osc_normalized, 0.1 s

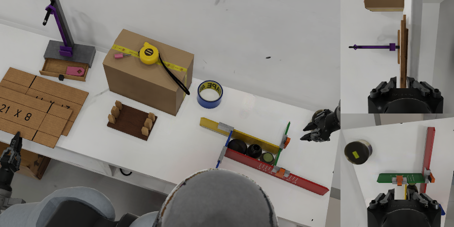R 522 -193 166, 3 33 -94, -100 7 0, 30. L 262 687 18, 98 18 1, 1 0 -100, 24. Camera -80 18 1300, 42 15 -90, 34 -94 0

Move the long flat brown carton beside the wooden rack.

[0.000, 0.000, 0.000, 0.000, 0.000, 0.000, 0.41, 0.021, -0.005, -0.001, 0.001, 0.003, -0.008, 0.53]
